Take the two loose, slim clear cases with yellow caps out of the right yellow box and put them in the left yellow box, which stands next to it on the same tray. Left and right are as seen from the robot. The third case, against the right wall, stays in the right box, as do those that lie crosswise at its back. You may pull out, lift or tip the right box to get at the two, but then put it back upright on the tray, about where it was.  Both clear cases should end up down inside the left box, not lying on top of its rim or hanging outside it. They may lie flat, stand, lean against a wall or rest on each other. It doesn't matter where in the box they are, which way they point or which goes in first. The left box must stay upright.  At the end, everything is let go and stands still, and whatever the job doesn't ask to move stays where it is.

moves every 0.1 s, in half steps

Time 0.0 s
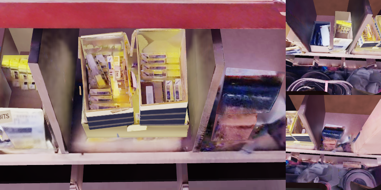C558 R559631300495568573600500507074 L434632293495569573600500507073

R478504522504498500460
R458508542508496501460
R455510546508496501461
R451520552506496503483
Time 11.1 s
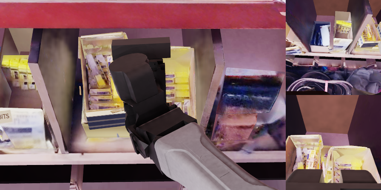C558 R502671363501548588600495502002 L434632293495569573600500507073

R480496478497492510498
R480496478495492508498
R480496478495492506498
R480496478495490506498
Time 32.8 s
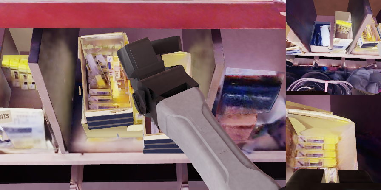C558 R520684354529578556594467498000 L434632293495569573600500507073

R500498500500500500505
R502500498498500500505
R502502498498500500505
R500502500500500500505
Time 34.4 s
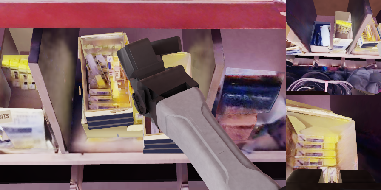C558 R521684354529578555594466499005 L434632293495569573600500507073

R496518498496498502509
R494516497496498504505
R492514499498496504507
R492516497496496504505
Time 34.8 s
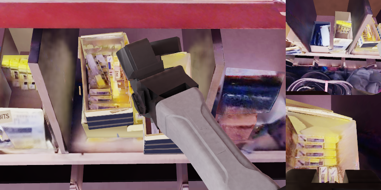C558 R520684354529578555594466499011 L434632293495569573600500507073

R492516497496496504505
R492516497496496504500
R492516497496496504500
R492516497496496504500
R494516497
R494516497
R494514497
R494514497
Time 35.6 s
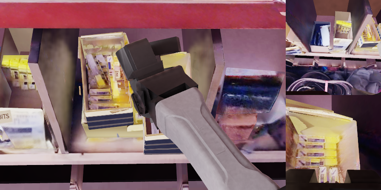C558 R520684354528578556594467499013 L434632293495569573600500507073

R494494497500500502500
R494472499502500500500
R494464499504502504500
R500458502503504506500
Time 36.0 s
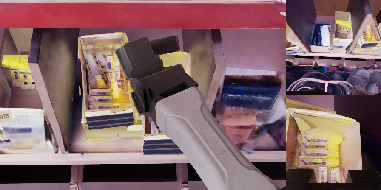C558 R519684354526579555595469501015 L434632293495569573600500507073

R502460502503506512500
R502462504502508520500
R497468506504510526500
R497470508503512528500
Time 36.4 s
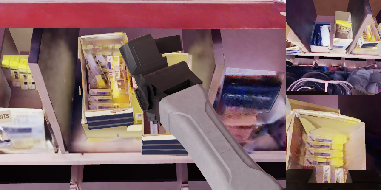C558 R517684353518583553597478501015 L434632293495569573600500507073

R497474508504512526506
R495478508504510522506
R497480506503508514505
R506484505503508506500
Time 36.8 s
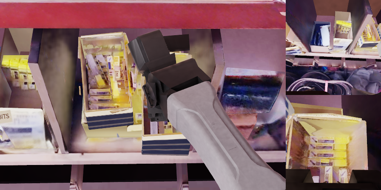C558 R515685354510585551599488500020 L434632293495569573600500507073

R510490505504508502500
R512490505504508500500
R516488503504508498500
R520486504505508494500
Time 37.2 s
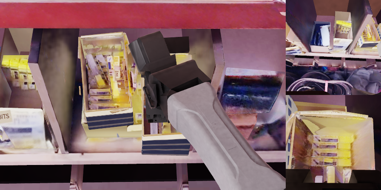C558 R513686353507586550600492500020 L434632293495569573600500507073

R522480506507508495500
R521474510509510495500
R519474510509508495500
R517468510509508495500
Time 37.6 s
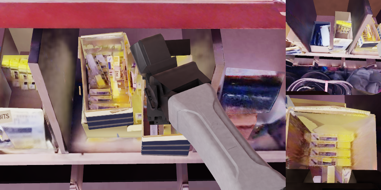C558 R514688353508586550600491499020 L434632293495569573600500507073

R515470509509508495500
R513470507509506495500
R512472505506504497500
R508474505
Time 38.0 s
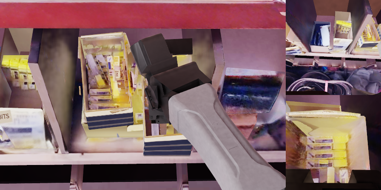C558 R516686354512585551599489496020 L434632293495569573600500507073

R502478504
R500484502
R498492502
R496496500
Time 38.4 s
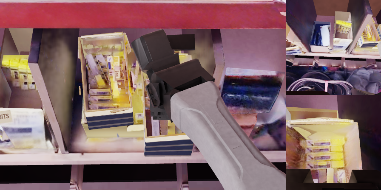C558 R516684354512584553599488495020 L434632293495569573600500507073

R496500500
R496500500
R496500500
R496504500
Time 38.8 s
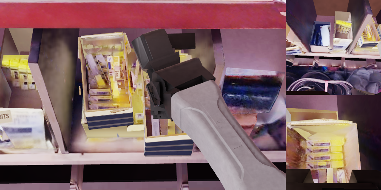C558 R517683354512584553599489495020 L434632293495569573600500507073

R496506498
R496506498
R496506498
R496506500
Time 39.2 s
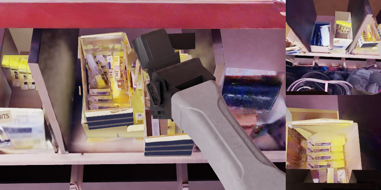C558 R516683354511584553599489496020 L434632293495569573600500507073

R498506498
R498504500
R498504500
R496506498498498500500
R494506497498496502500
R496512496
R496518496496496500500
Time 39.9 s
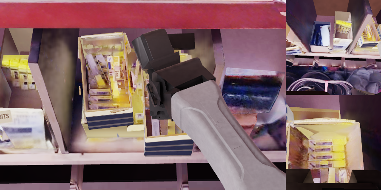C558 R516684354510585552599490497020 L434632293495569573600500507073

R500522496494496497500
R500524496494496497500
R500526496494498497500
R503534494494498497500
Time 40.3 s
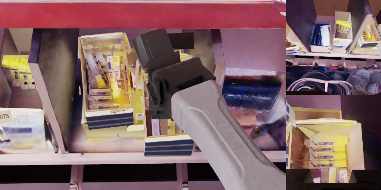C558 R515683354509585552600491498020 L434632293495569573600500507073

R503536494494498495500
R503536494494498495500
R503536494494498495500
R503536494494500497500
R503536494494500497500
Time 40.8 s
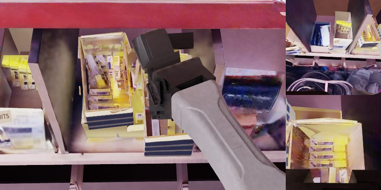C558 R515683354509585552600490499020 L434632293495569573600500507073

R503534494494500497500
R503532494494500497500
R502522496
R500510500
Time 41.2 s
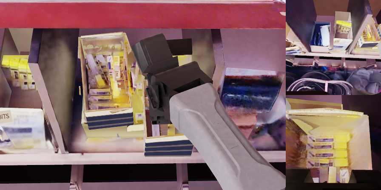C558 R516687353510586550599489499020 L434632293495569573600500507073

R500500502
hold
R500500502500500500487
R500500502500500500487
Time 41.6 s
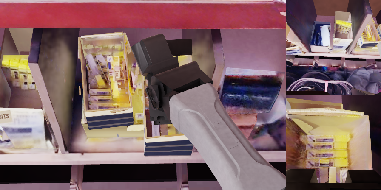C558 R516687353510586550599489499012 L434632293495569573600500507073

R500498502502500500494
hold
hold
hold
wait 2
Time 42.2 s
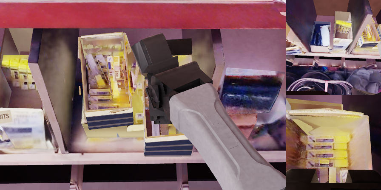C558 R516687353510586550599489499012 L434632293495569573600500507073

hold
hold
R498470502508500501490
R496440502516502501490
R493416509528502503490
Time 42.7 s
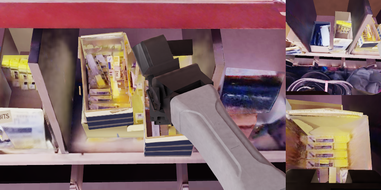C558 R516687353510585551599489499012 L434632293495569573600500507073

R492392519540502504490
R489370533548500504490
R482352546556500505490
R481366548550500507490
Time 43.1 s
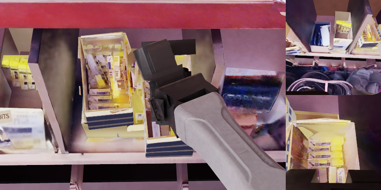C558 R516680354510578562599490498011 L434632293495569573600500507073

R484374541548498504490
R487384529548498503490
R490394517548494501490
R487394513552492501490
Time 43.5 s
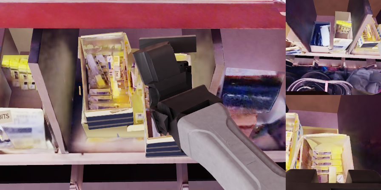C558 R515675355508568573599489499011 L434632293495569573600500507073

R482392516554488503490
R480392520556486505490
R480392522555482509490
R480394518553480511490
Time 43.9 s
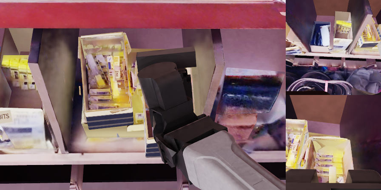C558 R515673354503555584599488504011 L434632293495569573600500507073

R475392512549476513490
R469388509547474516490
R466384503544470518490
R466386497542468520490
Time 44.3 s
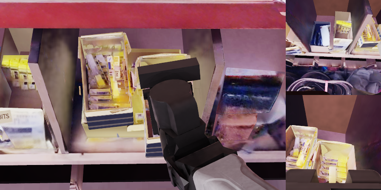C558 R512669352490543590598491515011 L434632293495569573600500507073

R465386489538466522490
R469390483536466523490
R479398486530474519490
R485408489525480516490
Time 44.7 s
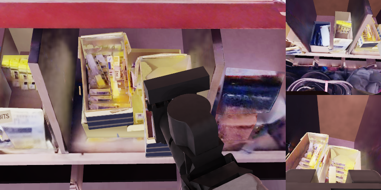C558 R509664349475534591596497527011 L434632293495569573600500507073

R489416491521484514490
R491424487517486512490
R495430487515488509490
R497432494515492507490
